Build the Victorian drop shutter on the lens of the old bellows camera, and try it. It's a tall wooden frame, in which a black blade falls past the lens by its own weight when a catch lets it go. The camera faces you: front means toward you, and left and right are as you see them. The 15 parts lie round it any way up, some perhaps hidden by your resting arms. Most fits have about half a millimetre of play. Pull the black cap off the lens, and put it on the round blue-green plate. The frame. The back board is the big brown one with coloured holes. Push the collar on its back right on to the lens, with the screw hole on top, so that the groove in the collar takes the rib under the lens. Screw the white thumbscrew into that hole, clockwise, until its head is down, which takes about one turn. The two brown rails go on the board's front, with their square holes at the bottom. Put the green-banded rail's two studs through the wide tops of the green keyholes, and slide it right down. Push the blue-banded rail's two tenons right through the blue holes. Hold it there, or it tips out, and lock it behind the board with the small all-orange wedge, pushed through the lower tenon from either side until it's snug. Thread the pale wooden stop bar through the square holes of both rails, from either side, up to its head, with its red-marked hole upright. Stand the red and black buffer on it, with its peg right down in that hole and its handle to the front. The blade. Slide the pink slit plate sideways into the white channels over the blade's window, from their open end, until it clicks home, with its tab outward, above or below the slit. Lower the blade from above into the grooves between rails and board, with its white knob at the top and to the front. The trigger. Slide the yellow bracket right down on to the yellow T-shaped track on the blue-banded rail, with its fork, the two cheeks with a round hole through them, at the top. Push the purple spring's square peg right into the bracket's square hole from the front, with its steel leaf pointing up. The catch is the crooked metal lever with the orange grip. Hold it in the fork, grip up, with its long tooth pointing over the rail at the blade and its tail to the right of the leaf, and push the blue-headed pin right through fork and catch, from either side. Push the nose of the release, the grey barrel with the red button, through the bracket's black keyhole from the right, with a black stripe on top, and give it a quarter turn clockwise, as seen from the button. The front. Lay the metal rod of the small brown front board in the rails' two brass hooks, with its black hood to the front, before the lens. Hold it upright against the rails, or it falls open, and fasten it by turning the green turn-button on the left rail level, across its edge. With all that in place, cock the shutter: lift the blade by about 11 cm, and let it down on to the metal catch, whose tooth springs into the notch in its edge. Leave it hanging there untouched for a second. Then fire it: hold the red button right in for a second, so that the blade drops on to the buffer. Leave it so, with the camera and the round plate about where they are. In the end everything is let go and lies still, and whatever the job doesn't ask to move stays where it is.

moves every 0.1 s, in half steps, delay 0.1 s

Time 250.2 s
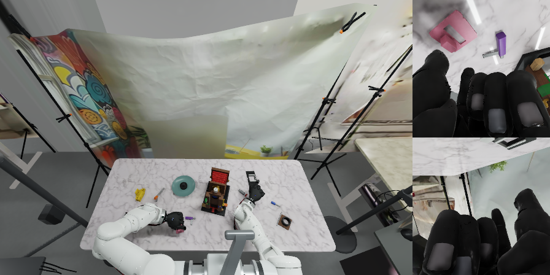C547 R591798416493533594412543479032e586769295 L459814350506597475597500523034e400714306

R522526496486516529500
R521530492484516530500e477506496
R521532492484516532500e475506497
R522532491486516531500
R521526494486514525500
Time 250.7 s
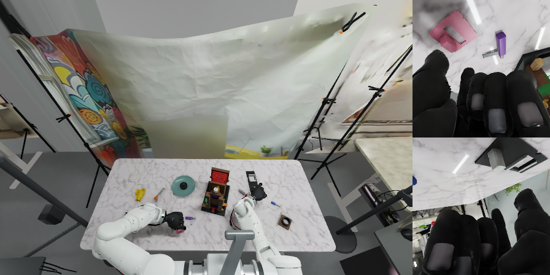C547 R596807415496545589402514488031e582769296 L459814350506597475597500523034e400714306

R511516500492510518500
R505512507496506512500
R502516506497504508500
R503514507498504505500e476498509
R502514506498504505500e474498510
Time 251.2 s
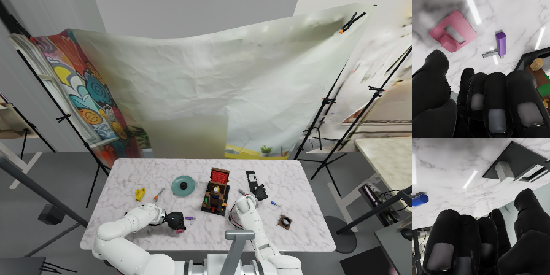C547 R597810416496548588400504493031e580769298 L459814350506597475597500523034e400714306

R502516506496504506500
R505514507495504504500
R502510506
R503508501
R502504499
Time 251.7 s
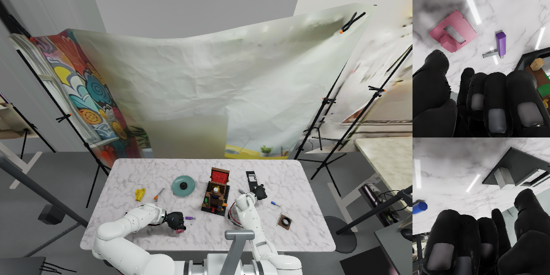C547 R597813417496550586400501495031e576768301 L459814350506597475597500523034e400714306

hold
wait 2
R498514511
R496524523
R497528520
R501526513
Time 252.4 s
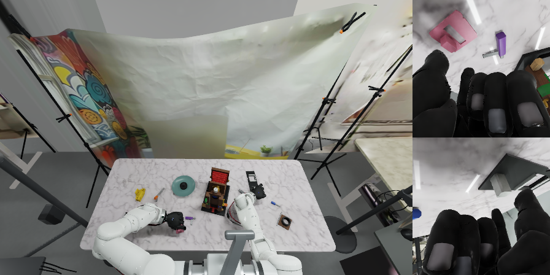C547 R596816421496550587400501495031e574766304 L459814350506597475597500523034e400714306

R500524506
R501520504
R501516504
R501512504499500503500
R501512502
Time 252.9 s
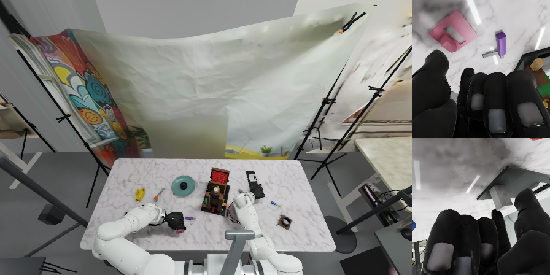C547 R596821422496550586400500495031e572764309 L459814350506597475597500523034e400714306

R501514504e484494508
R501514502e482494509
R501512497498502501469
R504504499499500498469
R501500502500500500491
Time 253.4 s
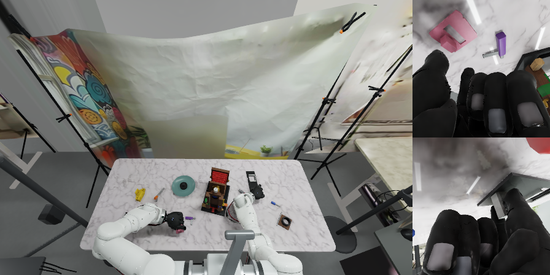C547 R596823422496551586400500495014e570763310 L459814350506597475597500523034e400714306

R500500500500500500491
R500500500500500500491
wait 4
L500518496
L502532493
L502536489
L500530489
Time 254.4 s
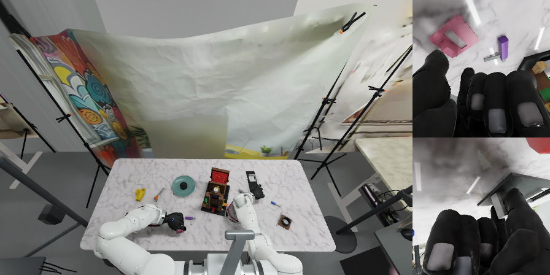C547 R596823423496551586400500495014e570763310 L459818350506597475597500523034e401716307

L500526494500502500500
L500522496
L500520496
L500516494
L500514496
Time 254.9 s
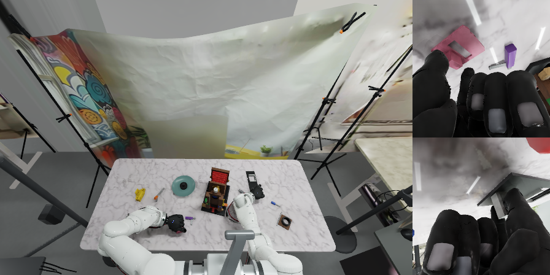C547 R596823423496551586400500495014e570763310 L459823349506597476598500522034e403718309

L500516496
L502516495
L502510495498500501464
L503504497498500501464
L499504498500500500485
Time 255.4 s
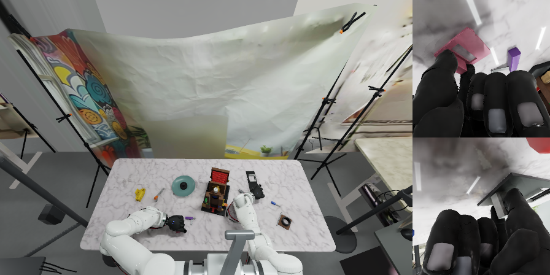C547 R596823423496551586400500495014e570763310 L459825349506597475598499522020e403719309

L499504498500500500485
L500504496500500500485
L500504496
L500504496
L500504496
L500504496
L500504496
L500504496
L500504496
L500504496
R500466500504496499491 L500474496504502500490
R501432502506492500491 L500446496509504501490
R489412517518482497491 L511434502521506498490
